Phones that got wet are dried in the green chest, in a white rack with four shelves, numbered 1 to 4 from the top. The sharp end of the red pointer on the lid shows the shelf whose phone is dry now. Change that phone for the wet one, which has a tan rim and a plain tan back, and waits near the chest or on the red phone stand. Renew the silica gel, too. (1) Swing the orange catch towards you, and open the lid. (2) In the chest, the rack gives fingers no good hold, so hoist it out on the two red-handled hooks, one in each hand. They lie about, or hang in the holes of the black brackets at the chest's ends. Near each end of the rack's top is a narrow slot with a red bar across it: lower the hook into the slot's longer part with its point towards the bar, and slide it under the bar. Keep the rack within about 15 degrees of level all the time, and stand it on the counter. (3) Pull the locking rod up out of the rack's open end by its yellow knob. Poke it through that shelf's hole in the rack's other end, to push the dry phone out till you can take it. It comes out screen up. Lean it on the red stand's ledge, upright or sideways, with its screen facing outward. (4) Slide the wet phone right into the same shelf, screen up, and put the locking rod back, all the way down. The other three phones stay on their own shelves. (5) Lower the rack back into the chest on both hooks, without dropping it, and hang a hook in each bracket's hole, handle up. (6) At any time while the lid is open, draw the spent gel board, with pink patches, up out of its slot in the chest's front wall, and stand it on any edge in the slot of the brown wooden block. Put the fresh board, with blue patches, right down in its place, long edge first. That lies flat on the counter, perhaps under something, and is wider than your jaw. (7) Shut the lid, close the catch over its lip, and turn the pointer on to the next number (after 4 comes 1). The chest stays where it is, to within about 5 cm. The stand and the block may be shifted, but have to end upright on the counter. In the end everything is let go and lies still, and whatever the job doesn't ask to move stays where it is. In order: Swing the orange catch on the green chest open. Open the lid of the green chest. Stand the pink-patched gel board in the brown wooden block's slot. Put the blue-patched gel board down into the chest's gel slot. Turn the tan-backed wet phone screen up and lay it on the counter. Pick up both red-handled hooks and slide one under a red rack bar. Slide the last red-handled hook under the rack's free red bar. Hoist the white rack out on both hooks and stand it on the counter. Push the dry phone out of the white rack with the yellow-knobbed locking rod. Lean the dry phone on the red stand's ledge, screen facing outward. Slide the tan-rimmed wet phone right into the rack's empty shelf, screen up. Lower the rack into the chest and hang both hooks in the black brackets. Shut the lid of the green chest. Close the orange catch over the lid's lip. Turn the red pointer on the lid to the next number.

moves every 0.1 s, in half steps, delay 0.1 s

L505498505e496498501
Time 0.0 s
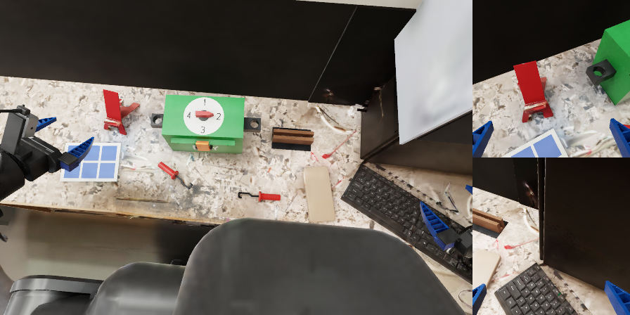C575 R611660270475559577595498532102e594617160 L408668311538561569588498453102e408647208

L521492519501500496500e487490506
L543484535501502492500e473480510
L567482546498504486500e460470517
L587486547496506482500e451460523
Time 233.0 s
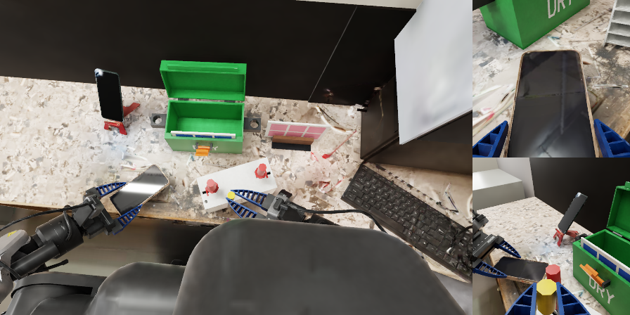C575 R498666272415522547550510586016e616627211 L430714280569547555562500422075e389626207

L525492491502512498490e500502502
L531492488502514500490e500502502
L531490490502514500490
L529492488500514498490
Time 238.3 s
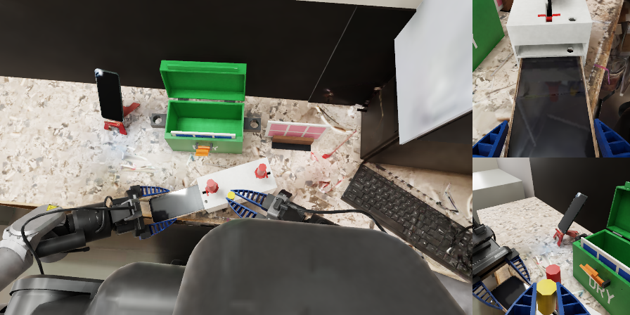C575 R498666272415522547550510586016e616627211 L458711272585546525528499404075e387625217

L504498501
hold
hold
hold
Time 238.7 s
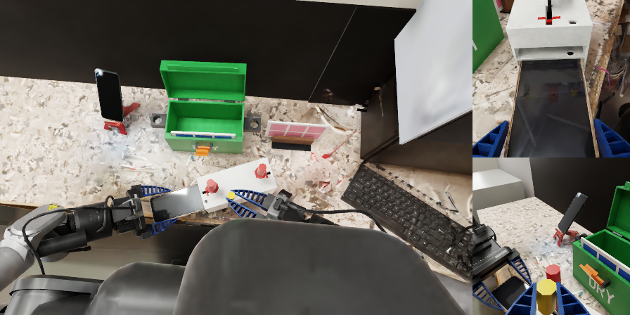C575 R498666272415522547550510586016e616627211 L459710272586546525528500404075e387626217

L512502502
L523502507
L531500508
L529498508
L527498507
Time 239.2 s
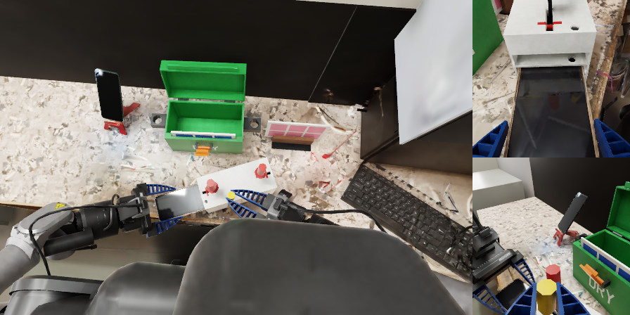C575 R498666272415522547550510586016e616627211 L463711273585546525528499404075e388627218

L525500507
L523500507
L521500507
L519498506502498500490
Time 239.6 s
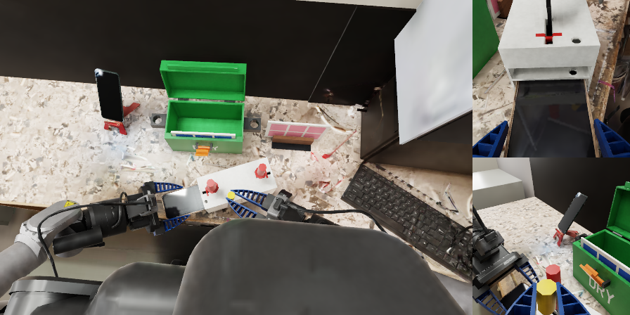C575 R498666272415522547550510586016e616627211 L467711275585546525528499404075e389628219

L519498504
L516500502
L514502502
L513500504
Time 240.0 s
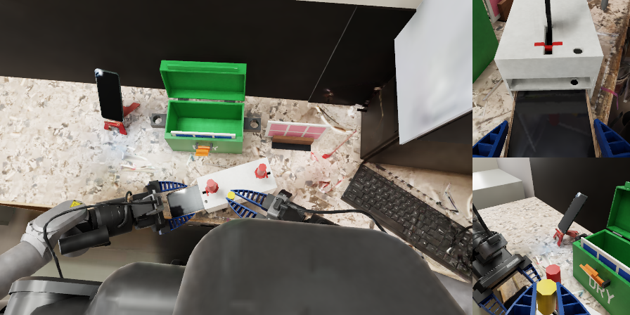C575 R498666272415522547550510586016e616627211 L470711276585546526529500404075e389629220

L513498504
L511500505
L512500502
L510500503
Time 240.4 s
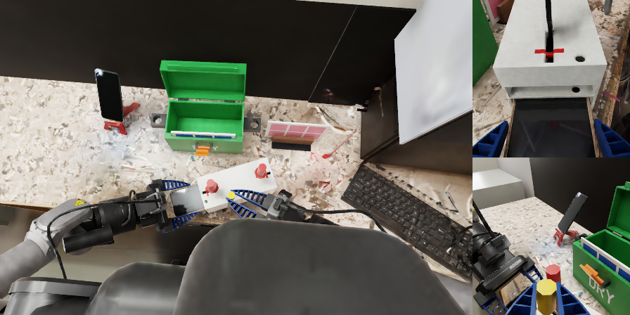C575 R498666272415522547550510586016e616627211 L472711276585546526529500404075e390630220

L510498503
L510500503
L510500503
L510500503
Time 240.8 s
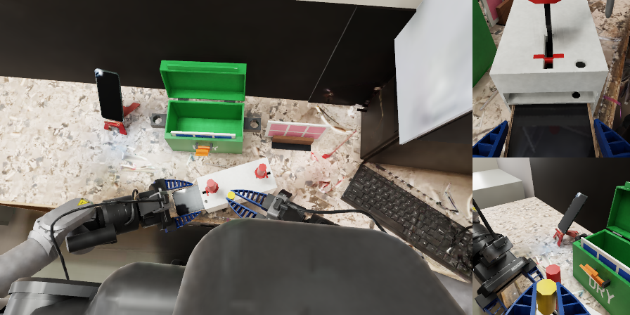C575 R498666272415522547550510586016e616627211 L474711277585546526529500404075e390630221

L511498505
L512498502
L510500503
L506500501
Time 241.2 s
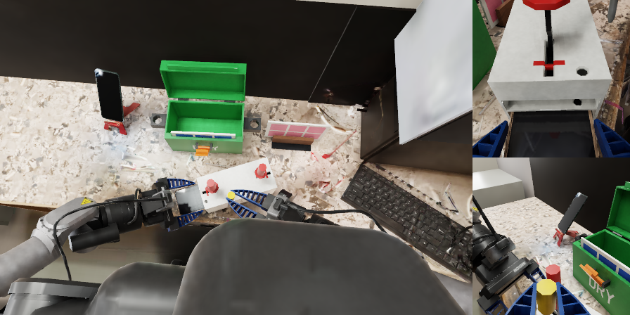C575 R498666272415522547550510586016e616627211 L476711277585546526529500404075e390631222

hold
hold
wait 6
L500500500500500500518
L500500500500500500518
